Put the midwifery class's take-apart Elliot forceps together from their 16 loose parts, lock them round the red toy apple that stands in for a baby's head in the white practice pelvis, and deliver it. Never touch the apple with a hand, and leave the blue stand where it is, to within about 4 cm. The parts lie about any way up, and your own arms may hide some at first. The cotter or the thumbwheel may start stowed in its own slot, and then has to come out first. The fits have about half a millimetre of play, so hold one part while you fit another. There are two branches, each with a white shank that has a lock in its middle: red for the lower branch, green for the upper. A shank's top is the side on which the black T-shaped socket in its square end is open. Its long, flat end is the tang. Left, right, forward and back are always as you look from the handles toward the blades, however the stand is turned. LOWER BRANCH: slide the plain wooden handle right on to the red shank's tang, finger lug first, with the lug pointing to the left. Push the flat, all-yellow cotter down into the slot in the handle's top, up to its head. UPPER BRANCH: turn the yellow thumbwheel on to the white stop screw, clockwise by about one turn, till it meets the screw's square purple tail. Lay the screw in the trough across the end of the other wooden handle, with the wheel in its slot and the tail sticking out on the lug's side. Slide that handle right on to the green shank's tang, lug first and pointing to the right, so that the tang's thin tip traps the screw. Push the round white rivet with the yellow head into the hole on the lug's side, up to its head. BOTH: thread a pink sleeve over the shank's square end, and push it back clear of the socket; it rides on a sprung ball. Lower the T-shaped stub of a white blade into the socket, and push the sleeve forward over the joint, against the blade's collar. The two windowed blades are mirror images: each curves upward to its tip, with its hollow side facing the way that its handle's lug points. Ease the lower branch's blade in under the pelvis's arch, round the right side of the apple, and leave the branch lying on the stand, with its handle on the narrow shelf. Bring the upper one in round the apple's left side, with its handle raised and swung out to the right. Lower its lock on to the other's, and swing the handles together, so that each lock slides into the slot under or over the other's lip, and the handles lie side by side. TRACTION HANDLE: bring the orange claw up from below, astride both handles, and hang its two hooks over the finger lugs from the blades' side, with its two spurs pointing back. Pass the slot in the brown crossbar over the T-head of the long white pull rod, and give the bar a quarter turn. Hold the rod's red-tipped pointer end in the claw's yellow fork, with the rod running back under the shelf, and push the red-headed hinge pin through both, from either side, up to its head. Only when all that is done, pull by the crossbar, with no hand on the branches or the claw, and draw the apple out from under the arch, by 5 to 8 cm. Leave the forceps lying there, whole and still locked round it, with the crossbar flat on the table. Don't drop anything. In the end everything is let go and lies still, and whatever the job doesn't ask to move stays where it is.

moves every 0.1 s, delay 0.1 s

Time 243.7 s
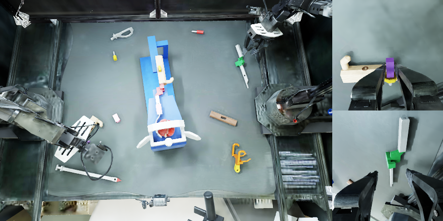C576 R577693356464589471586543527043 L424699271501600500446500416012

hold
hold
hold
hold
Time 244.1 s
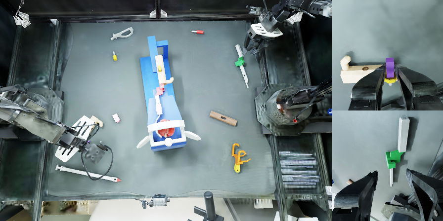C576 R577693356464589471586543527043 L424699271501600500446500416012

L503499499
L507497499
L506496498
L506495497
L502498498
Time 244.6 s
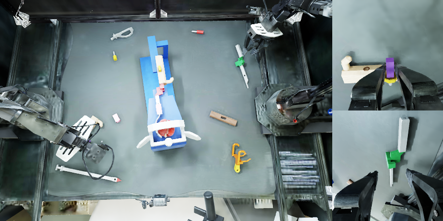C576 R577693356464589471586543527043 L425699271500600500446500416012

L500501500
hold
hold
hold
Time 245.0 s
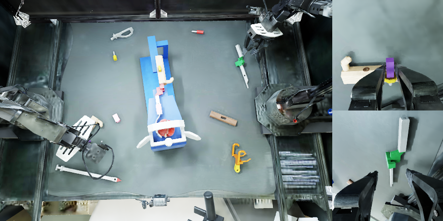C576 R577693356464589471586543527043 L425700271500600500446500416012

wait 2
L499499501
L498500501
L499501502
L499502501
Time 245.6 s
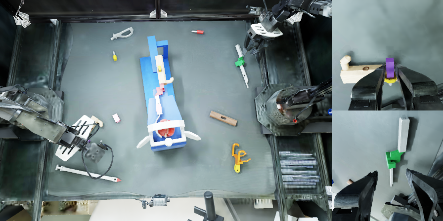C576 R577693356464589471586543527043 L424700272500600500446500416012

L499502501
L500503500
L500503500
L500504500
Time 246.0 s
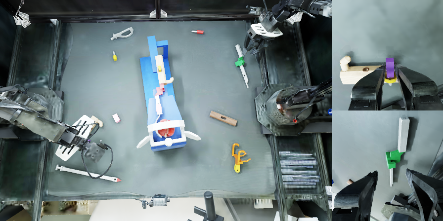C576 R577693356464589471586543527043 L424701272501600499446500416012

L499505501
L499505501
L499504501
L499503500
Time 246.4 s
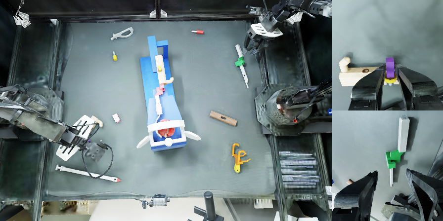C576 R577693356464589471586543527043 L424702272501600499446500416012

L499502500
L500502501
L499502500
L499502500
L499502500
L499502500
L499502501
L499502501
hold
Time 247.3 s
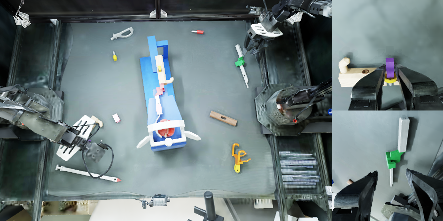C576 R577693356464589471586543527043 L424702272501600500446500416012

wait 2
L500502500
L500503500
L500504500
L500504500
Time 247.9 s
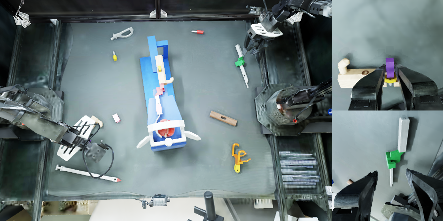C576 R577693356464589471586543527043 L424703272501600500446500416012

L500504500
L500504501
L500504500
L500504500
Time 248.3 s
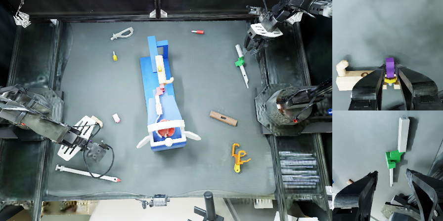C576 R577693356464589471586543527043 L424704272501600500446500416012

L500504501
L500503501
L500503500
L500502501
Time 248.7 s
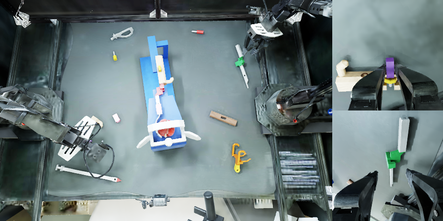C576 R577693356464589471586543526043 L424705272501600499446500416012

L500502501
L500502501
L500502501
hold
L500502501
hold
L500502501
L500502501
L500502501
L500502501
L500502501
L500502501
L500502501
L500502501501500501514
L500502501501500501514
L499502501501500500511
hold
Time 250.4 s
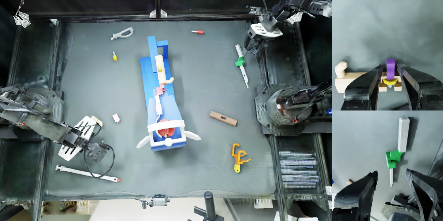C576 R577693356464589471586543526043 L424705272500600500446500416023

hold
hold
hold
hold
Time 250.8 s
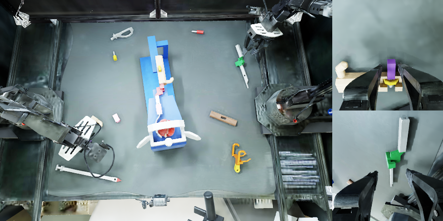C576 R577693356464589471586543526043 L424705272500600500446501416024

hold
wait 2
L500491501
L501482501500501501500
L501474501501504501500
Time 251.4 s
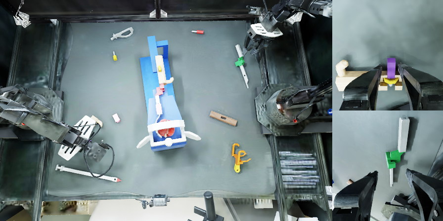C576 R577693356464589471586543526043 L423704273499600501446501416024

L502470499501506500500
L500477500504515499523
L497485500506525499523
L496490501509533500513
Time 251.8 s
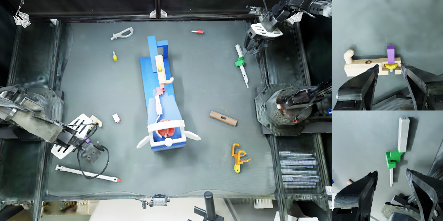C576 R577693356464589471586543526043 L421697274498600507433503426045

L495491503510535500500
L497492504511536500500
L498492504511536500500
L498493506512536501500
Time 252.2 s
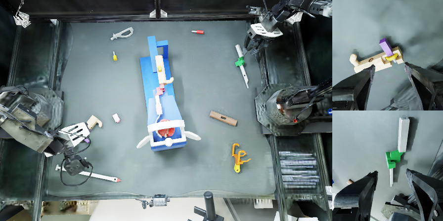C576 R577693356464589471586543526043 L419695275502598520407510463047

L498493506513535502500
L500492506514535502500
L500493506515535502500
L502492505515535502500
